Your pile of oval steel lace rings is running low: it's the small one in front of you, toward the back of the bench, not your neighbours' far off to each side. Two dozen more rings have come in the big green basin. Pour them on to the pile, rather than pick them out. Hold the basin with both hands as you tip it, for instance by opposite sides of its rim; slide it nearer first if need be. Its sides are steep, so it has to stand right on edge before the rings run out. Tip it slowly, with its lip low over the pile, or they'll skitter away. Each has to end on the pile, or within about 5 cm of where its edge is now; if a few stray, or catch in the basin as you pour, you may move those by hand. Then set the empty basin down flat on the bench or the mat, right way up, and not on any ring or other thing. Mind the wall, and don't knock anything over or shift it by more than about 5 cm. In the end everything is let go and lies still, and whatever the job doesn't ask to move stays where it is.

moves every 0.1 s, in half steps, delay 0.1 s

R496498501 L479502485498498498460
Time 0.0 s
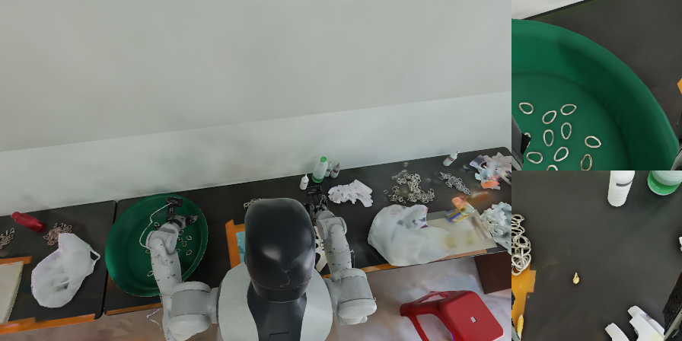C558 R561801403483557581598501520121e585795281 L412799389513560579599500484120e424788268

R494496501 L459502471495494495460
R487494503 L425508447491488494467
R483492504 L408510433490486492487
R481490504 L394514424488482491500
R481490504500498502500 L392514424488482491500
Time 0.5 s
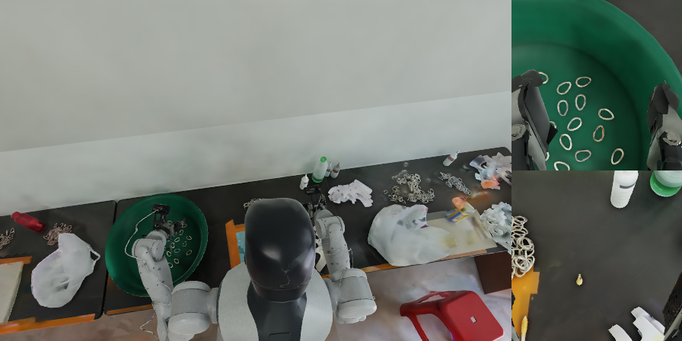C558 R559800403483557581598501520121e584796282 L397800378512563576599492491077e421786263

R478488506 L392514424486482491500e456468456
R478488506 L392514424486482491500e448460454
R476488505500498502500 L390516419484480490500
R476488505 L392518420484480488500
R476488507 L394516422484480486500e452452467
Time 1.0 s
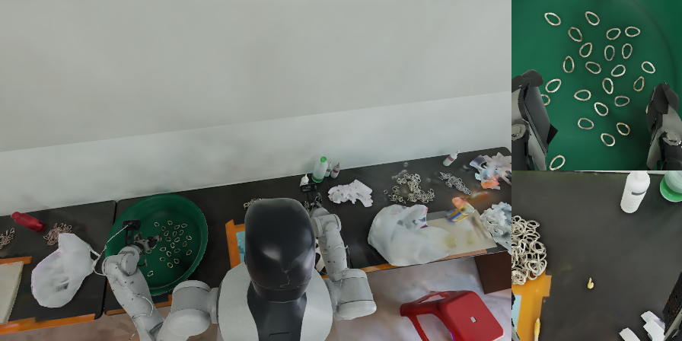C558 R554797404482557580598502521121e582796285 L371803359507572569598482508077e411778254

R474488505502498502500 L394516422484478486500e444442466
R472488506 L393522418480476488500
R472488506 L394522420481476486500
R468486505500498502500 L395522424481474484500e448442495
R468486507 L397522425481474484500e441430498
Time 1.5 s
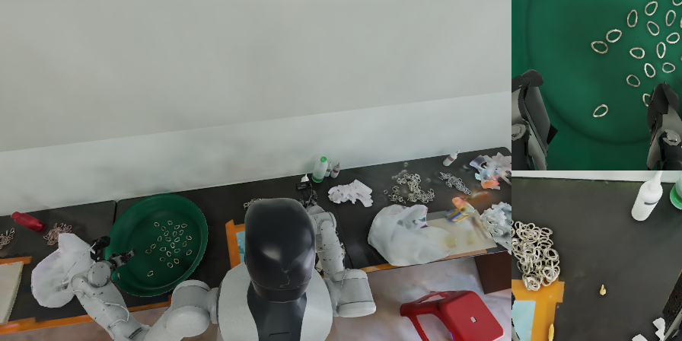C558 R547795405480556580598503522121e580796289 L345808340505580559591472530077e400767250

R467484509500498502500 L401530419475472482500
R463484509e496498528 L408532425476470480500
R470486506500498502500e499498522 L431524448484480486500
R478488506 L452516467493490492500e467452520
R491494504 L477508485497496495500e480464506
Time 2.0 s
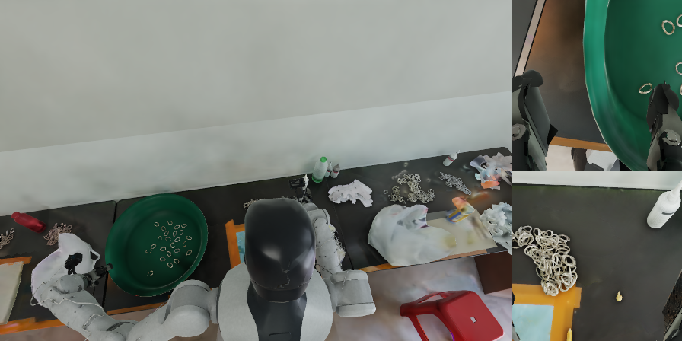C558 R540791407478557580597505523121e578796294 L324814324506588547578466553077e388754255

R496498501 L491508484494498501500
L501504496
hold
hold
hold
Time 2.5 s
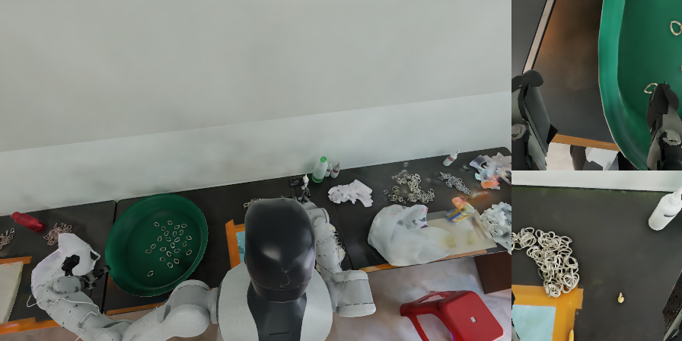C558 R539790407478556580597505523121e577796296 L322815322506589546577467554077e386751255

R485502495494498501500 L505510507
R473504490488496499500 L510520512
R448502485478494499500 L515538524
R429504479469492500500 L516550532e494502519
R415498478467490499500 L514556532500502498484e492502527
R417498478467490499500e689360690 L509556524498502498484
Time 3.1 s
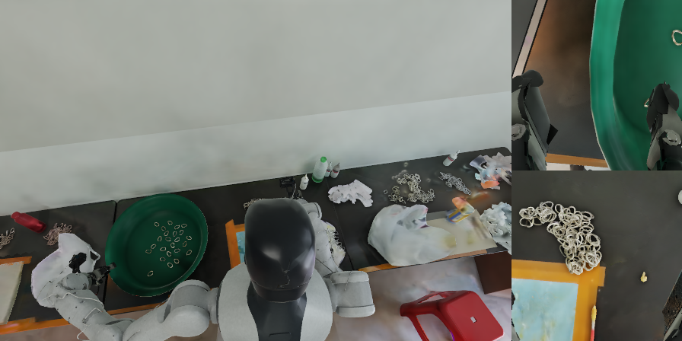C558 R526792402473570566596512526121e574792306 L324823327506588546577467554074e386752257

R443512478466490487500e642346676 L506538522498500498470
R458514485467494483500e550368631 L504522517500500500478
R464498496482494490500 L502512511500500500460
R471494500491494496500 L501508504500500500460
R484498499494498499500e496476520 L502504502500500500470
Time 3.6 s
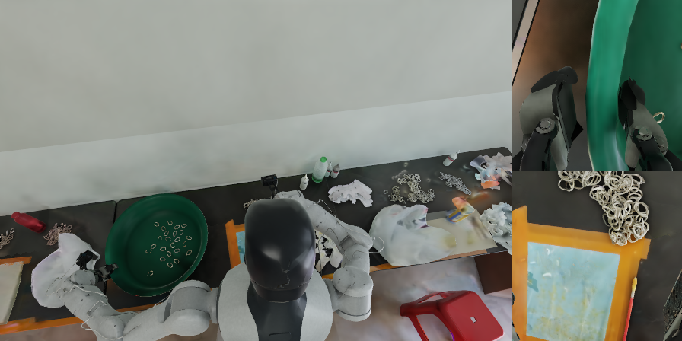C558 R510794397472586543594516530121e594769337 L325830331506589546577466554026e386754262

Re502484511 L500504498500500500481
R503498503 L500504498500500500481
L500504498500500500481
L500504498
L500504498
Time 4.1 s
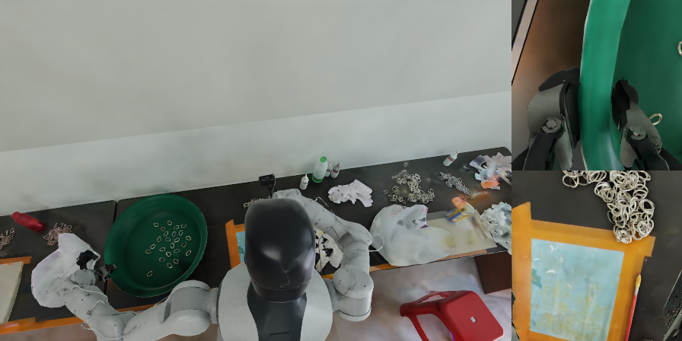C558 R509794396473587541594516530121e593766339 L325830331506588546577466554021e386754262

L500504498
L500504498
R489502496498498502460 L506504499
R475504491498498502460 L510504502498502500490
R448510483495496503466 L523502507498506500490
R429514477491496506485e463492521 L535502509498510500490
R416520472488494508495e455494519 L544502514500514500490
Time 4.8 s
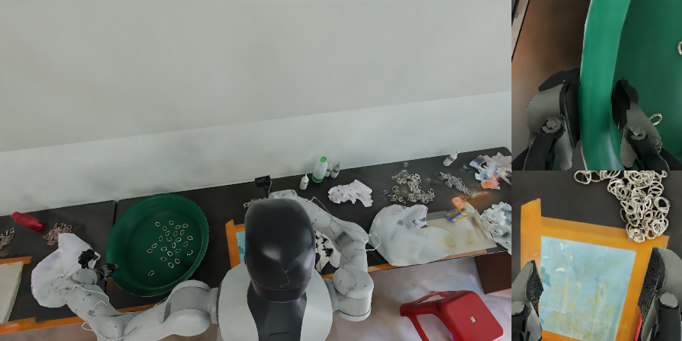C558 R502796394470587538593519531078e589767340 L328830332507588546578466553021e386754261

R414524471491492506500 L550502517500514500490
R409532466488492508500 L554502518500514500490
R409540464486492509500 L554504518498514500490
R415548467484492509500 L554504518498512500490
R419552468484492509500e441520487 L554502518498512500490
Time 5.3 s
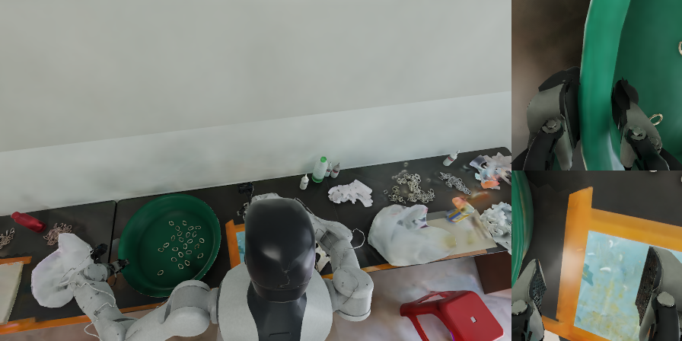C558 R479803386461588527589529534075e575769341 L340830337512588545583466544021e388756257

R436548474491496504500 L546502514500512500490
R451546479 L539502510500510500490
R468534485 L527504508498508500490
R482522490 L517504506
R493510496 L510504500
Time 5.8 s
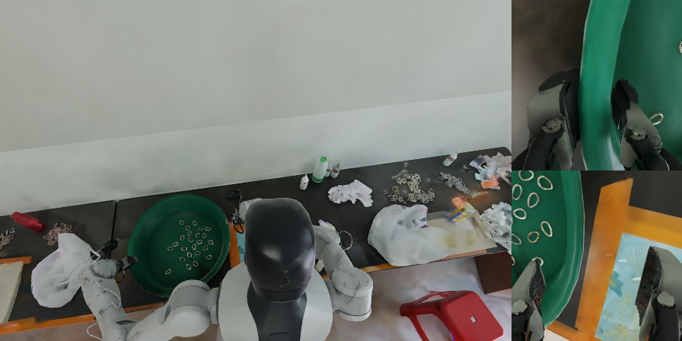C558 R466813382458588521588533535075e564773338 L349830341516588544586466538021e390757255

R497504497 L506502499
R498502498 L504502499
L502502498
L502502498
L503502497
L502502498
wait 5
R485506503
R468512505498498502500
R459534508
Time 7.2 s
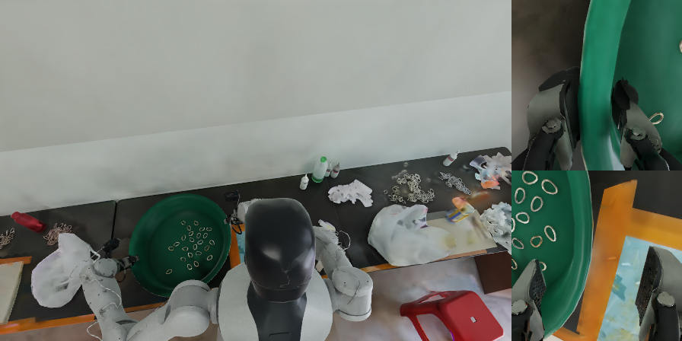C558 R463815382458588521587533535075e561773338 L349830341516588544586466537020e390757256

R461554512
R465566511498500500485
R467568511498500500485
R478550510498502500470
R487532503498502500478
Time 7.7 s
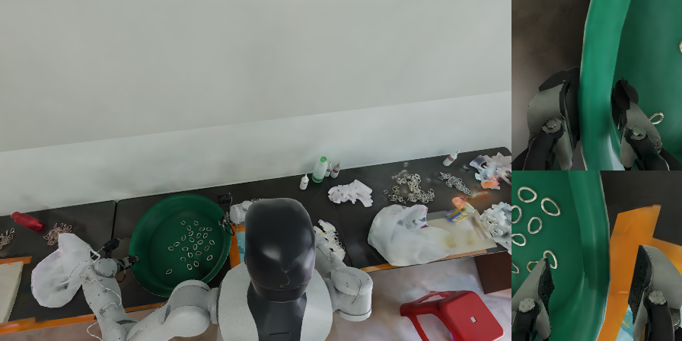C558 R454828385457588520587533536058e551774334 L349830341516588544586466537020e390757256

R491514502498500500460
R496508501498500500460
R498502502500500502470e495504493
R499498504500500502481
R500498502500502502481
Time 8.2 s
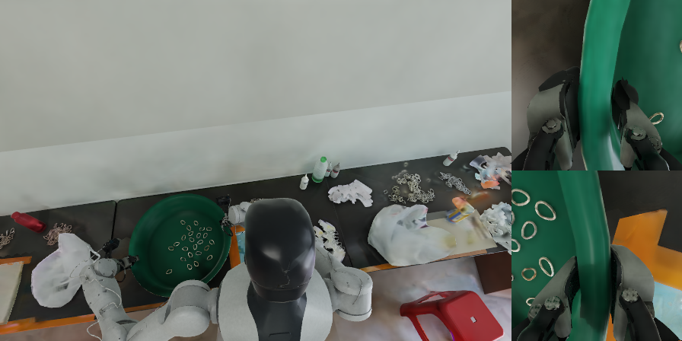C558 R453832385458588519587534536019e548774333 L349830341516589544586466537021e389757256

R500498502500502500482
hold
hold
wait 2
R500490502 L502494498
R500482502 L502486498
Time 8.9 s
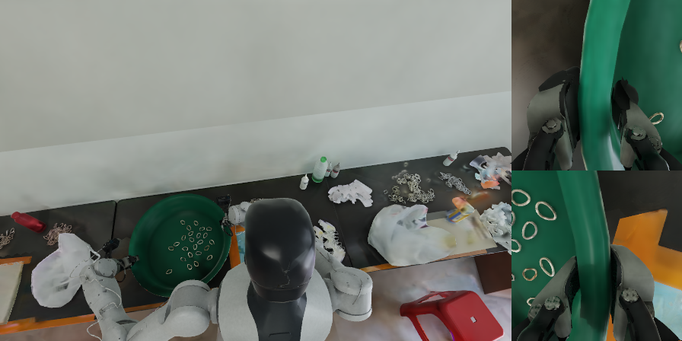C558 R453832385458588519587534536019e548774333 L349830341516589544586466537021e390757255

R501462504505500503490 L502464502505500503490
R502442509509500504490 L504446509509500504490
R514428511513502505490 L516432514513502505490
R526422512517502508490 L524424520517502506490
R544422515520502510490 L541424527521504507490
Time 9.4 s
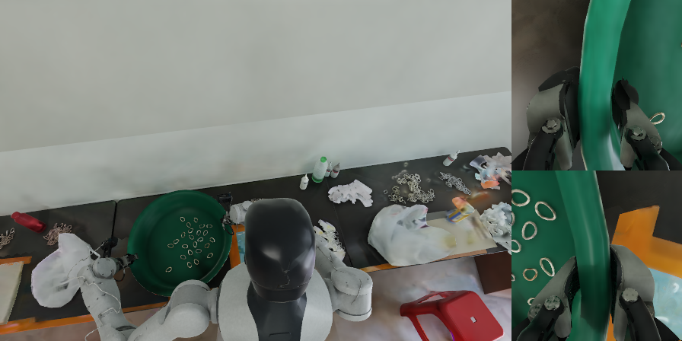C558 R455822385456587524587534536020e554775334 L352820342514587548588467535021e391756250

R555426518523504509490 L553426532523504509490
R573438522525504509490e574530479 L567436539525506509490
R585446524524506511490e577536463 L578444547527508510490
R597456525522508511490 L589452552527508510490
R604458530525508509490 L596454557527508510490
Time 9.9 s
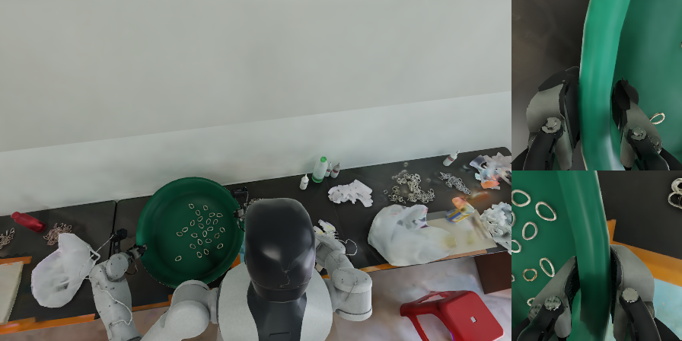C558 R473807390451576542586533540019e572781330 L368806351510577563591468525021e399760242

R607460535525508509490 L599456562525508507490
R607460535523508509490e577518445 L601456564525508507490
R608460539525508509490e570514441 L600456568527510508490
R606462539525508509490 L600458568527510508490
R608464541525508507490 L602460569525510505490
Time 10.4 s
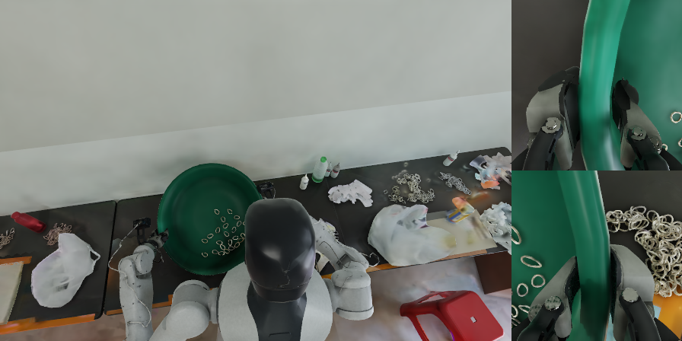C558 R500798399449561560586531542019e593784318 L392797366509563577595471513021e405767241

R607462543525510507490 L603460571525510505490
R608464548525510507490 L603462575527508506490
R608464548525510505490 L605462576528508504490
R608468550523510505490 L605464576526510503490
R608468550525508505490e532492456 L604464577526510503490
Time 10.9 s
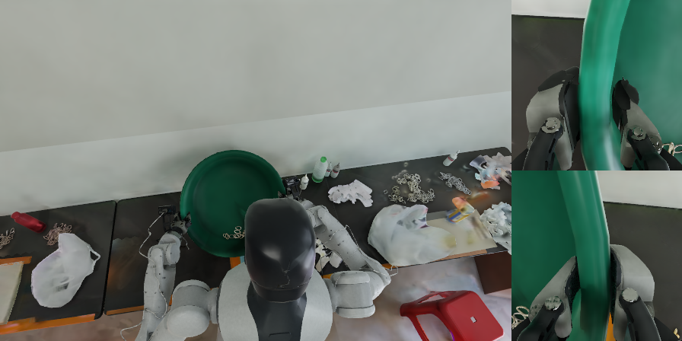C558 R526790410450544575587526542019e609781306 L417790384510545589597476501021e408774250

R605472545525508505490e524494456 L601468571526510503490e530542562
R598476539523510505490 L597472564526510502490e537540557
R587478535523508505490 L586474557526508502490
R579478533525506505490 L579474552526508502490
R567482529523506505490 L566480547524506501490
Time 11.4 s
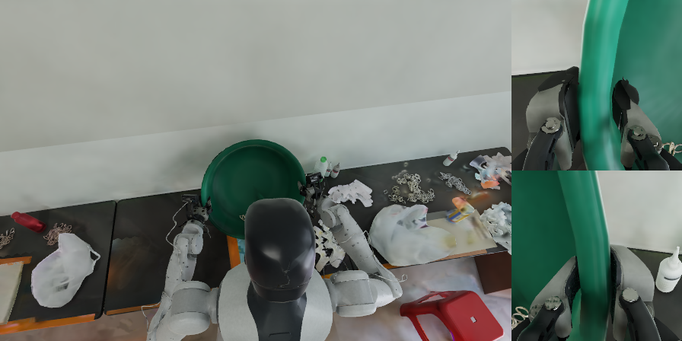C558 R550784421453523585588521543019e615779297 L439784401515525596598482490021e414783264

R556484526522506505490 L556484543522506501490
R542482523518504504490 L543482536520504502490
R535480520516502503490 L537480528516504501490
R522482523512502503490 L523482527512502501490
R511484525508502502490 L512484529508502500490
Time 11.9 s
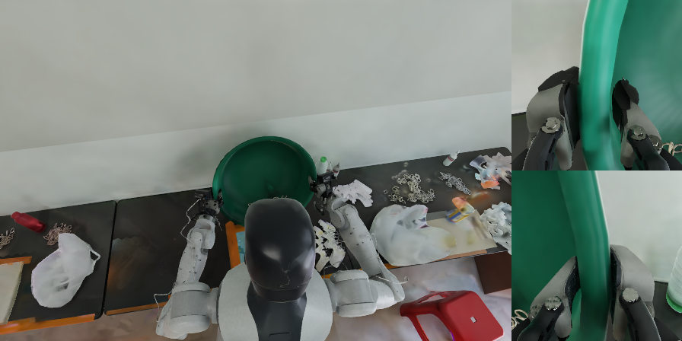C558 R562781426455508589589517543019e616779295 L451781410517510598598486484021e419786271

R503484517 L504486519
R500486508 L503488507
R499488504 L502490502
R498488502 L502490502
R498488502 L500490502
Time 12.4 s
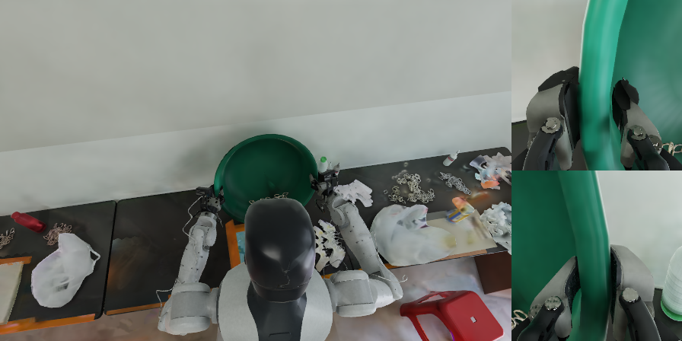C558 R563781429456507590589516543019e616779297 L452780412518508598598487483021e420787274

R498488502 L500490502
R498490502 L500492500
R498492500 L500494500
R498494500 L500494500
R496490509506500501490 L498492508506500499490
R496488518510500502490 L498490518510500500490
R495490525516500503490 L496492528514500501490
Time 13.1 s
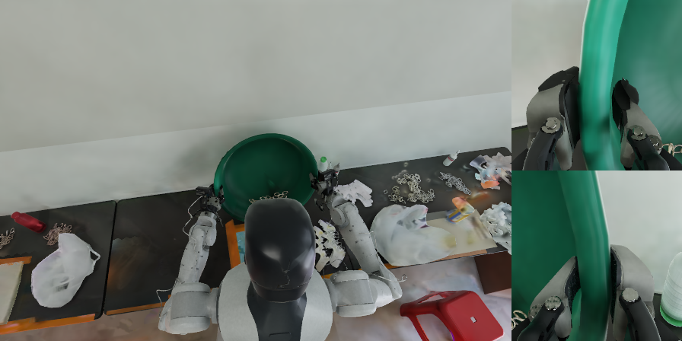C558 R563779430456504590589515543019e615780298 L451779414518505598598487483021e421787275

R493490531518500502490 L495490532518500502490
R493492533518500502490 L495494532518500502490
R495492532516500503490 L495494532516500503490
R497494524512500503490 L497496524512500503490
R496492518512500503490 L498494518510500502490
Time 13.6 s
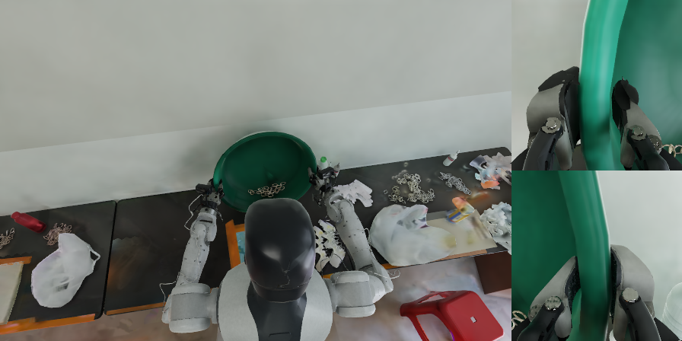C558 R562777437456490589589510545019e610782303 L450777421518491598598492481021e422787281

R497492514508500502490 L499494514508500502490
R497492512506498501490 L497496512506500501490
R496492509506498501490 L498494510506500499490
R496492507506500501490 L498496510506500499490
R496492507506500501490 L496496509506500501490
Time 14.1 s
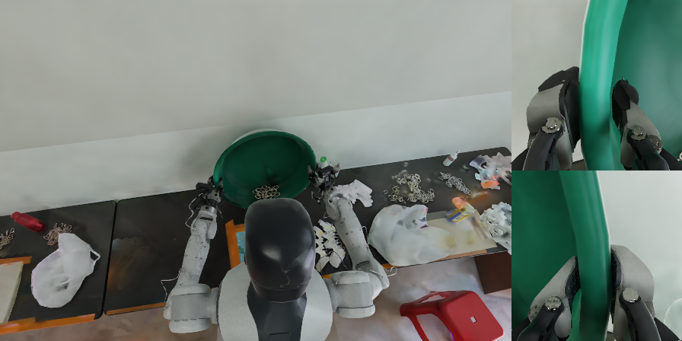C558 R561776440456484588589508545019e607783307 L450776424519485597598493480021e423787284

R496494507506500501490 L498494508
R496494507506500501490 L498494508506500501490
R496492507 L498496508506500501490
R496494507506498501490 L498498510504498501490
R496492507506498501490 L498496510506498501490
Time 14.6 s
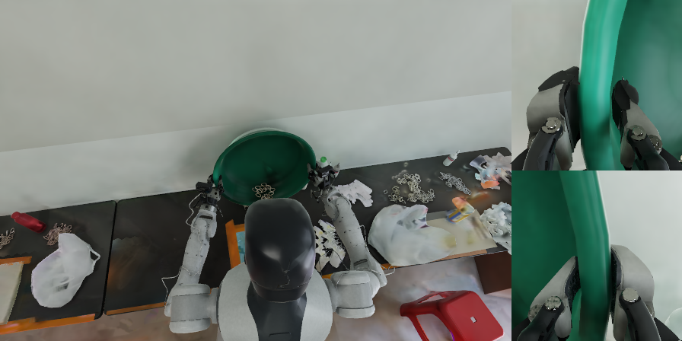C558 R561776442457480588589506545019e605783309 L450775426519481596598495480021e424787287

R496494507506500501490 L496496509
R494494507 L496496509504500501490
R494494507506498501490 L496496507506500501490
R496492509506498501490 L496496507506500501490
R496494509506500501490 L498496510506500501490
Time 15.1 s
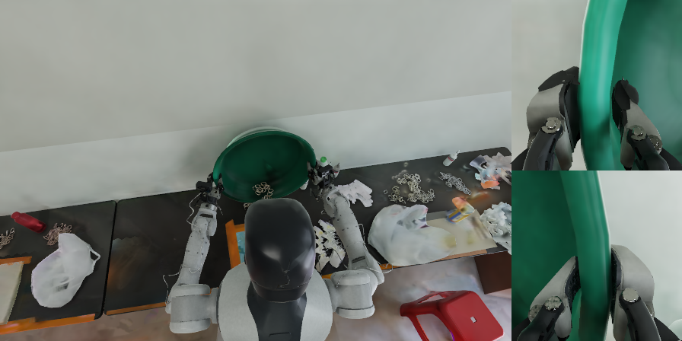C558 R561775444456476587589505546019e604783311 L450775427519476595598497480021e424787289

R496492507506500501490 L498496510
R496494507506500501490 L498498510506498501490
R496494507506498501490 L498496510506498499490
R496496507506498501490 L498498508506500499490
R495494505508500502490 L497496505508500502490
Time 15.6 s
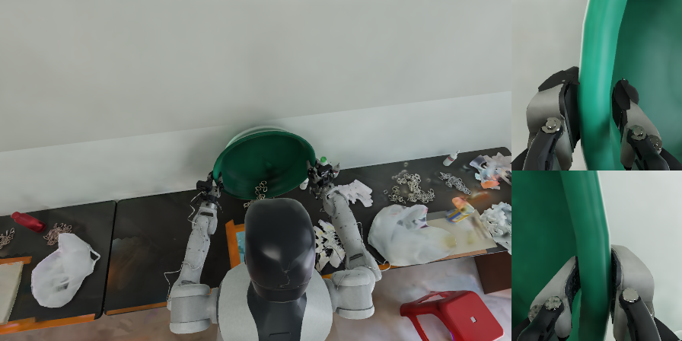C558 R561774446457471585589503546019e602783314 L450774429519472594598498480021e425787292

R496494499508500502490 L496496499508500502490
R497494493508498502490 L499496494508500502490
R501496488508498502490 L501498488508498502490
R499498484508500502490 L501502486508498502490
R499500484508500502490 L501504486
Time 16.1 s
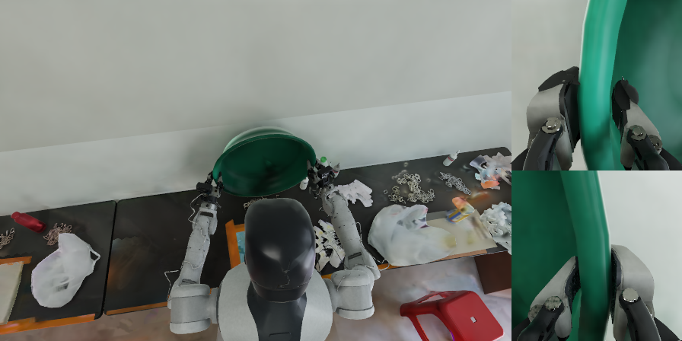C558 R561773445457464583589501546019e601783314 L450772428519465591598501480021e426787292

R499500485506500501490 L501502486504500501490
R498498489 L500502490
R497498493 L499502494502500500490
R497498495
R497500497
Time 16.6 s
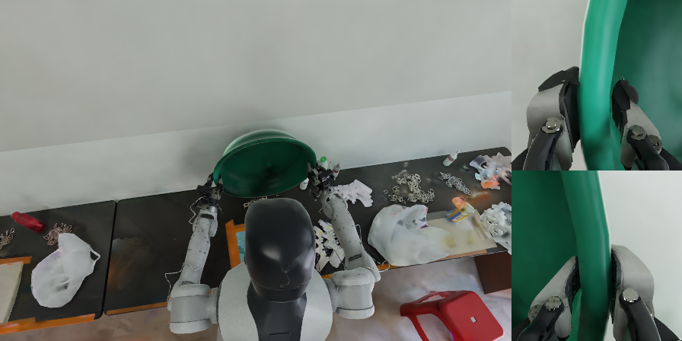C558 R561773442458461582589500546019e601783313 L450773426519462591598502480021e426787291

hold
hold
R496492511492498498490 L497494512492500498490
R495484525484498499490 L495488525484500499490
R499476485476498497490 L501480486476500497490
R504478442468498495490 L506480444468500495490
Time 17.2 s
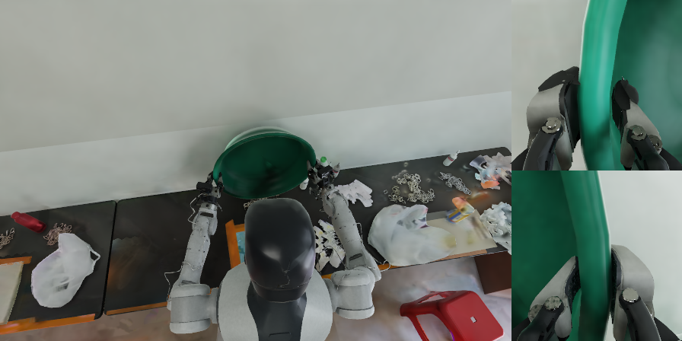C558 R561773445457471585589503546019e603783312 L450772428519471594598498480021e425787289

R494502423464498494490 L498506422462498494490
R481520426462496496490 L484522423460498494490
R451532432460494496490 L456534421460496494490
R428532435462494494490 L434536418460494494490
R402526442464492494490 L408530421462492496490
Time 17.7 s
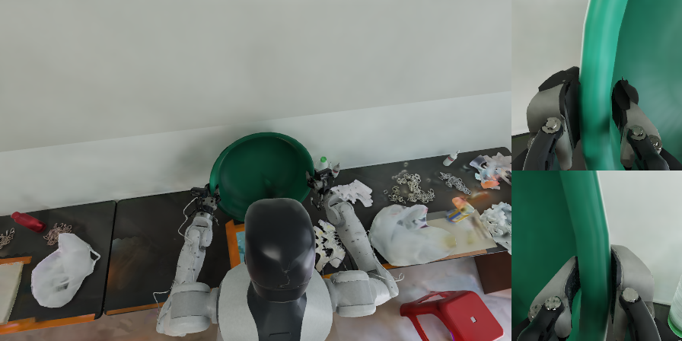C558 R556778429455505589589515543019e612781299 L445777410517505598598486484021e418785271

R386518449466490495490 L394520422466492497490
R377508453470488496490e457522530 L388514423472492496490e472466429
R377506453474488497490e447524536 L385512424474492497490e482468433
R380510448476490497490 L388516421474490497490
R383510442478490495490 L393516416476490497490
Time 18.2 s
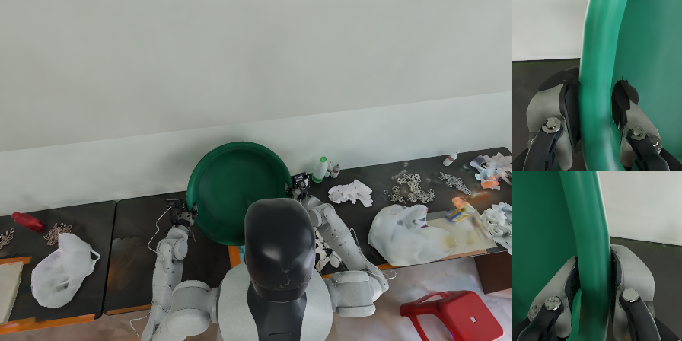C558 R529785416451534580587524543019e605785304 L419784390512533593597477496021e410777254

R385514443478490495490 L394522414476492497490
R383516442477490495490 L394524414474492497490
R383520446477490495490 L393528416475490495490
R382522450477488495490 L392528420475490495490
R379526452477488493490 L390532421473492494490
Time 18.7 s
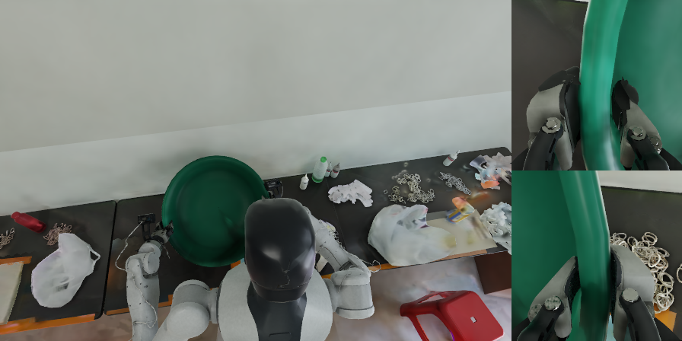C558 R501792402449554567586529543019e590787314 L393791369508553584596472509021e408769241

R379524454477490493490e404500539 L390530423475492495490
R379532456475490493490e397496533 L391538428473492492490e480480500
R378538460473490492490 L390542431473492492490e473480511
R388556468473492490490 L398558439473492490490
R396572472472492490490 L407572447472492490490
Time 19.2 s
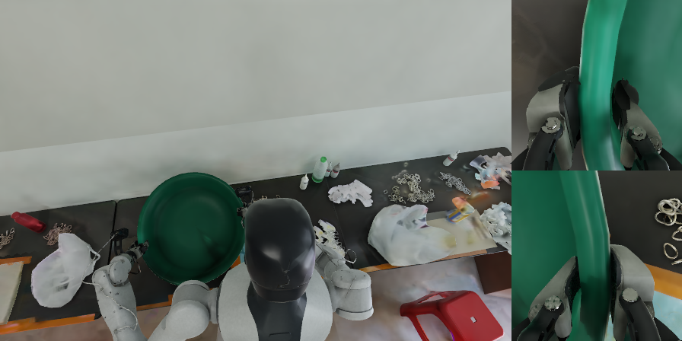C558 R471803391449571548585533542019e567786323 L366802350508572569592468523021e402762240

R416594474466494487490 L424594455466494487490
R431602479465496484490 L438602464464496486490
R458590485470496485490 L464590476468498487490
R482574490476498489490 L484572486474498488490
R494546499487500495490 L496544499487500493490
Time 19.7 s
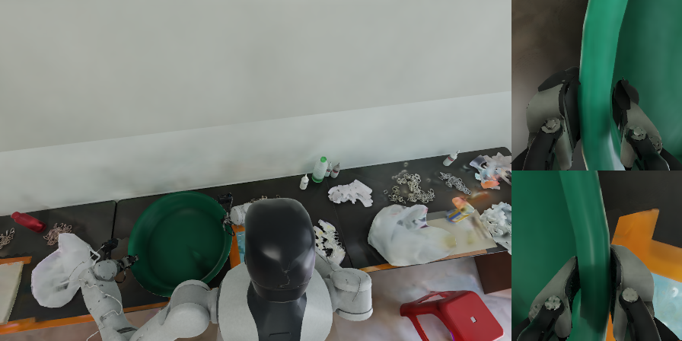C558 R454826385456587523587534537019e548780326 L351825340514587546587467536021e392757250

R498526502 L499524504
R500512502 L499510504
R500512498 L500508500
R501508496
R501506494e505496507
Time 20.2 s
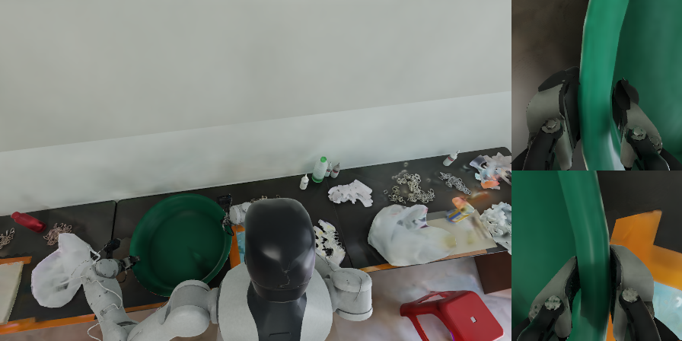C558 R454831386457588521587534536019e545778327 L351830341516588544586466537021e390757254

R501506494e505496507
R501504496
R501504496
R501504496
R501504496
R501504496
R501502496498500498540 L503500497500500500540
R501502496498500498540 L501500496500500500540
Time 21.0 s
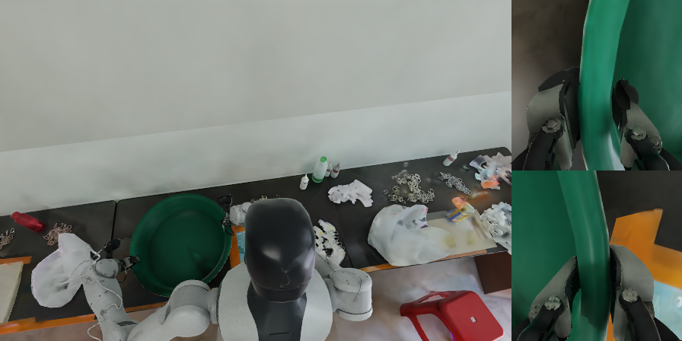C558 R454831385457588520587534535022e546778327 L351830341516589544587466537024e390757254

R512482492498500500540 L498488491500500500540
R524464491498500500530 L494478491500500500528
R539438492507502497516 L489460483502498500514
R549420490513506495507 L487446477502498500506
R557420502526512491540 L485442474
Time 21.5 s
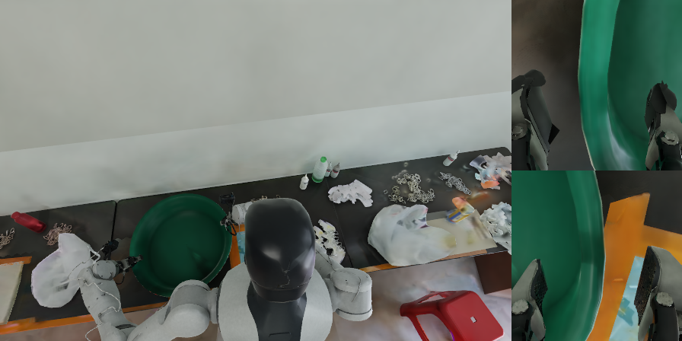C558 R459822383459589523588532534074e552779329 L350826337516589543587466536074e390756252

R563428513537518488540 L487446475e491464474
R575438524538518486533 L489450477e491460476
R585442534536518485514 L487454475
R596448549534518487505 L488458479
R593456551527514489500 L489460485
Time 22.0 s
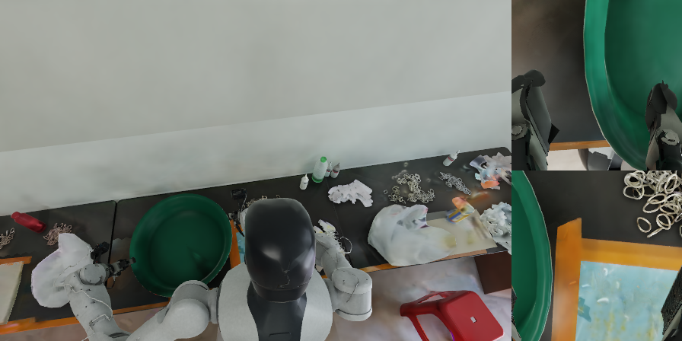C558 R479804391476580555596511526119e566778333 L348813331516589543587466537074e389749246

R595466553522514490500 L492468488e493466486
R592466557520514492500 L494472489e491460486
R569474541513510495500 L493482486
R551480531509506496500 L495488493
R525490516 L498490500
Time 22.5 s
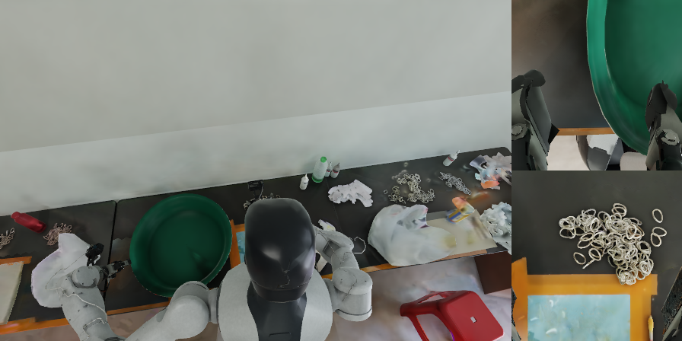C558 R500796402487570570598500517119e578777334 L346808328516589544586466537074e389744243

R511496506e497508493 L498494502e494484499
Re493508492 L498496502e494486499
R498504498 L498496500
L498496502
L498496502
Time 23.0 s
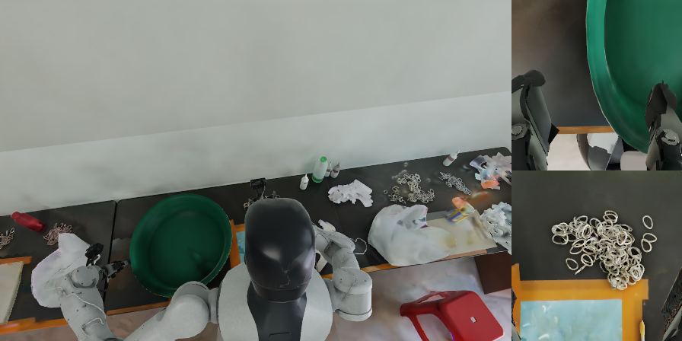C558 R502795404488569572599499517119e579777333 L346807328516589544587466537074e388742242

hold
hold
hold
hold
hold
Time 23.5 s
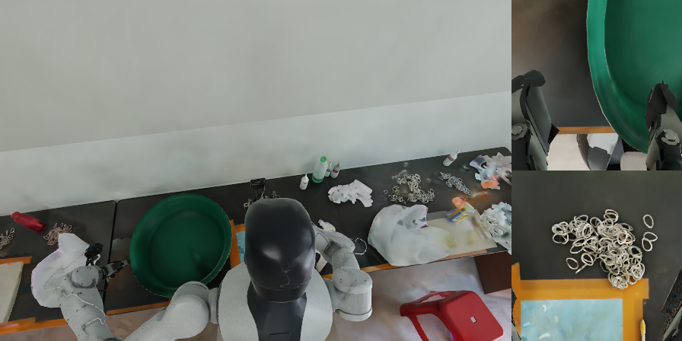C558 R502795404488569571599499517119e579777333 L346807328516588544587466537074e388742242

hold
hold
hold
hold
hold
